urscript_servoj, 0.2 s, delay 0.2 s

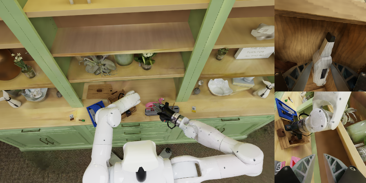R joints 88 -13 -121 -128 9 -14 -18, 444 -132 251, 70 69 -19, 41 -16 90, 19. L joints -11 -98 64 -56 -23 -2 -61, 557 152 22, 21 44 -87, -59 77 24, 34. Camera -85 4 1265, 54 -2 -84, -7 -100 -2
servoj([1.5425, -0.2189, -2.1109, -2.2404, 0.1520, -0.2435, -0.3122]) # right
rq_move(199) # right
servoj([-0.1999, -1.7061, 1.1257, -0.9855, -0.4097, -0.0300, -1.0569]) # left
rq_move(154) # left

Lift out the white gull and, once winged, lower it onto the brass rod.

rq_move(197) # right
servoj([-0.2110, -1.7052, 1.1228, -0.9927, -0.4151, -0.0296, -1.0637]) # left
rq_move(255) # left
